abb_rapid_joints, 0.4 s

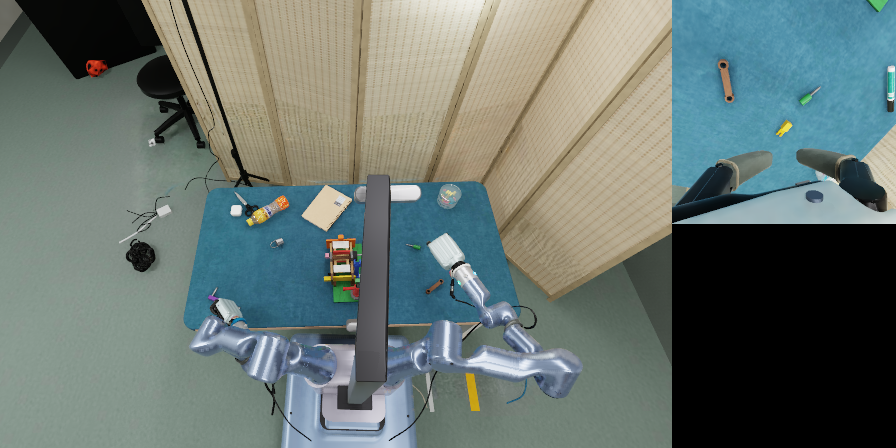R joints -19 -57 70 -124 78 -17 153, 366 -303 271, 33 -4 -94, 79 55 25, 19, tips -6 75 132, -4 119 139, -12 86 85, -30 86 81, -49 91 78. L joints -21 -92 12 -95 28 103 78, 204 518 30, -19 66 -73, 96 27 0, 24, tips -8 71 134, -6 120 141, 5 86 85, 23 87 81, 41 93 78. Camera -154 43 1403, 49 1 -87, -1 -100 -1
T_ROB_R: MoveAbsJ [-18.6,-57.1,69.8,-123.8,77.7,-17.5,152.9], vmax, fine, tool0;
T_ROB_R: g_MoveTo 19.4;
T_ROB_R: Set_thumb [-6.0,74.8,132.2];
T_ROB_R: Set_index [-4.2,118.7,139.3];
T_ROB_R: Set_middle [-12.2,85.8,85.3];
T_ROB_R: Set_ring [-30.0,85.6,80.6];
T_ROB_R: Set_little [-49.2,90.8,78.0];
T_ROB_L: MoveAbsJ [-20.5,-91.6,11.6,-94.6,28.0,103.3,77.5], vmax, fine, tool0;
T_ROB_L: g_MoveTo 24.4;
T_ROB_L: Set_thumb [-7.9,71.1,134.0];
T_ROB_L: Set_index [-6.0,120.1,141.3];
T_ROB_L: Set_middle [4.6,85.7,85.3];
T_ROB_L: Set_ring [22.6,86.9,81.1];
T_ROB_L: Set_little [41.1,93.4,78.4];

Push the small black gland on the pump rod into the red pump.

T_ROB_R: g_MoveTo 25.2;
T_ROB_R: Set_thumb [-6.0,75.5,132.0];
T_ROB_R: Set_index [-4.1,118.1,139.0];
T_ROB_R: Set_ring [-30.1,85.5,80.8];
T_ROB_R: Set_little [-49.1,90.8,77.9];
T_ROB_L: MoveAbsJ [-21.4,-88.1,11.9,-100.0,28.6,105.6,78.3], vmax, fine, tool0;
T_ROB_L: g_MoveTo 0.0;
T_ROB_L: Set_middle [4.7,85.7,85.5];
